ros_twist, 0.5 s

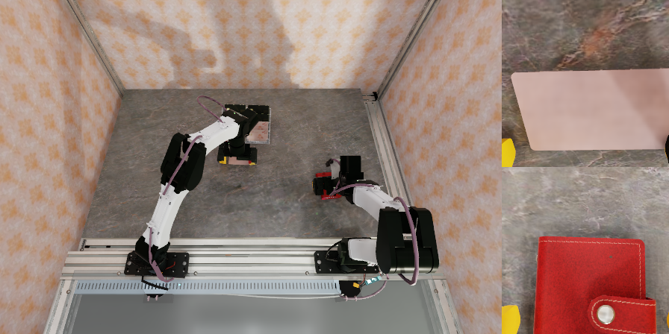R 276 -292 33, 51 6 -86, 12 -99 0, 92. L 383 52 14, -2 2 -100, -5 -100 -1, 93. Camera -160 1 943, 49 0 -87, -1 -100 0

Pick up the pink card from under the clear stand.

right_twist: {linear: {x: -0.001, y: 0.001, z: -0.020}, angular: {x: 0.02, y: 0.05, z: -0.01}}
right_gripper: {position: 0.093}
left_twist: {linear: {x: -0.004, y: 0.000, z: 0.001}, angular: {x: 0.00, y: 0.00, z: 0.00}}
left_gripper: {position: 0.093}
